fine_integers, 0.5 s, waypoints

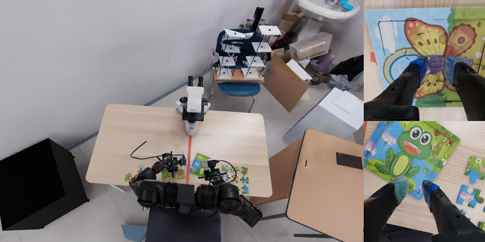R 197 -133 95, 49 11 -87, 23 -97 1, 20. L 221 82 23, 2 -22 -98, -99 -15 1, 20. Camera -101 25 1319, 46 3 -89, 7 -100 1
19672,-13280,9514,-29655,-3508,-7953,1993,22095,8171,2341,22660,-19389,2384,1988

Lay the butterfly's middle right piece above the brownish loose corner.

19657,-13276,9504,-29603,-3450,-8032,2104,22224,8554,2118,22842,-19407,2359,1986
